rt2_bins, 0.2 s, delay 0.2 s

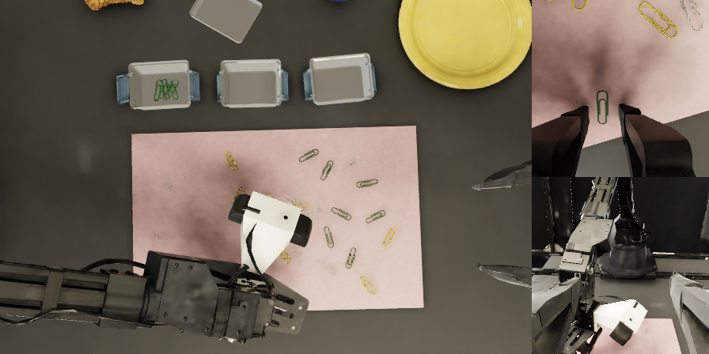R -3 -182 323, -2 100 8, 100 1 2, 62. L -87 39 14, 0 1 -100, -35 -94 -1, 20. Camera 3 -3 862, 7 2 -100, 0 -100 -2

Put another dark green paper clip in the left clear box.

0 128 128 128 128 128 128 3 127 129 126 128 128 128 238
